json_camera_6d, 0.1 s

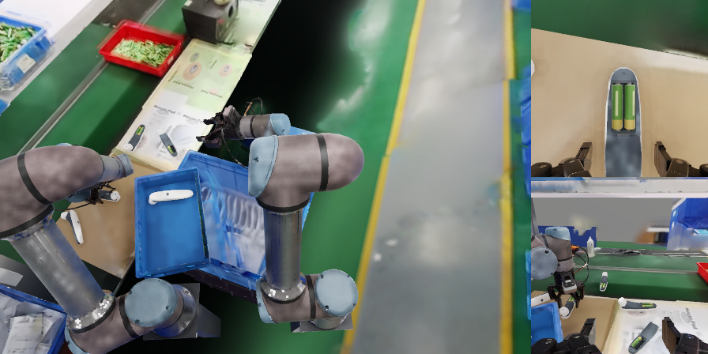R -223 -165 1109, -90 -1 44, 24 -85 47, 70. L -662 71 1290, 0 48 87, 23 -85 47, 66. Camera 1181, 0 -49 -87
{"right": {"position": [-0.223, -0.165, 1.109], "rotation": [-0.364, -0.528, -0.767, 0.241, -0.849, 0.471], "gripper": 0.070}, "left": {"position": [-0.662, 0.071, 1.290], "rotation": [-0.972, -0.207, 0.110, 0.234, -0.850, 0.472], "gripper": 0.066}}

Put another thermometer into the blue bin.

{"right": {"position": [-0.223, -0.165, 1.109], "rotation": [-0.363, -0.530, -0.766, 0.241, -0.848, 0.473], "gripper": 0.070}, "left": {"position": [-0.663, 0.073, 1.293], "rotation": [-0.974, -0.201, 0.107, 0.227, -0.851, 0.473], "gripper": 0.026}}
